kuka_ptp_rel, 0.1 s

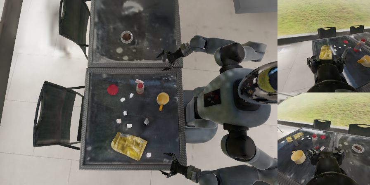R joints -120 71 62 132 18 -24 -34, 312 -307 215, 79 28 -54, 33 -94 0, 102. L joints 129 -71 -74 -135 -29 30 30, 303 349 241, 79 -21 -58, -25 -97 0, 102. Camera 445 162 1425, 1 -21 -98, -100 -2 0

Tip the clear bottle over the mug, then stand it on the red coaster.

R: PTP_REL {A1 1.84, A2 -0.15, A3 -3.47, A4 -2.30, A5 -1.48, A6 2.99, A7 0.21}
